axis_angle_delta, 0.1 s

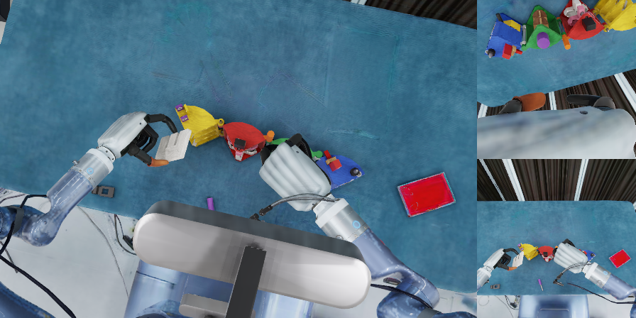R 386 -64 349, 59 -2 -81, 25 96 15, 27, tips 3 101 112, -8 124 134, -13 79 74, -29 85 66, -47 88 59. L 371 185 210, -6 -89 -44, 99 -1 -13, 61, tips 0 91 126, 14 146 136, 23 76 92, 36 81 76, 55 87 71. Camera 216 -5 1103, 18 4 -98, 23 -97 0

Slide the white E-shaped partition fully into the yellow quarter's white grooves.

right position: -1.1 3.6 -1.0; rotation: -0.33 -0.71 0.62 10.6; gripper: 2.4; thumb: 0.0 0.0 -0.1; index: 0.0 0.1 0.0; little: 0.0 0.0 0.0
left position: 0.9 -6.5 1.8; rotation: -0.99 0.13 0.05 10.6; gripper: 1.5; thumb: 0.0 0.0 0.0; index: 0.0 0.0 0.0; middle: 0.0 0.0 0.0
